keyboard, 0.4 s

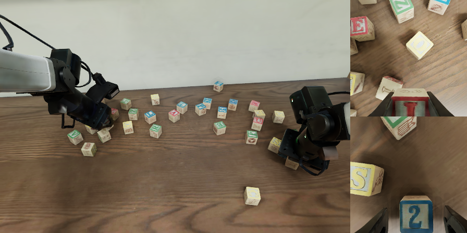R 322 451 358, 23 88 41, 86 2 -52, 50. L -208 400 450, 22 86 46, 87 3 -48, 29. Camera 491, -1 65 76, 100 1 0

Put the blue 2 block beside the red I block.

R> d1 f10 w1 x1 L> d54 f7 s15 q7 x15
